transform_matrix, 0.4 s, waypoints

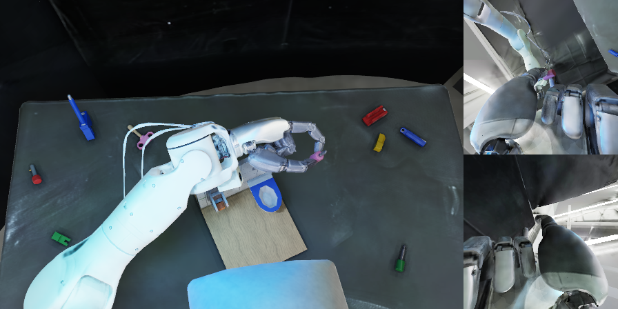R 571 -350 561, 40 90 -15, -80 27 -54, 30, tips -43 -76 199, -39 -112 197, -20 -77 98, -1 -80 91, 17 -86 81. L 410 -117 332, -48 -84 -26, 88 -45 -16, 13, tips -41 87 192, -42 109 193, -20 75 101, 1 78 94, 18 84 83. Camera 176 51 1037, 33 -2 -94, -6 -100 0
right matrix: 0.443 -0.800 0.404 0.571 -0.339 0.267 0.902 -0.350 -0.830 -0.537 -0.153 0.561; gripper: 0.030; thumb: -0.043 -0.076 0.199; index: -0.039 -0.112 0.197; middle: -0.020 -0.077 0.098; ring: -0.001 -0.080 0.091; little: 0.017 -0.086 0.081
left matrix: -0.019 0.879 -0.477 0.410 0.302 -0.450 -0.841 -0.117 -0.953 -0.160 -0.257 0.332; gripper: 0.013; thumb: -0.041 0.087 0.192; index: -0.042 0.109 0.193; middle: -0.020 0.075 0.101; ring: 0.001 0.078 0.094; little: 0.018 0.084 0.083

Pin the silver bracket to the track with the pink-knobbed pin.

right matrix: 0.513 -0.829 0.225 0.564 0.155 0.347 0.925 -0.333 -0.844 -0.440 0.307 0.540; gripper: 0.032; thumb: -0.043 -0.076 0.198; index: -0.039 -0.111 0.197
left matrix: -0.018 0.879 -0.476 0.409 0.302 -0.449 -0.841 -0.117 -0.953 -0.159 -0.257 0.332; gripper: 0.000; ring: 0.000 0.078 0.094
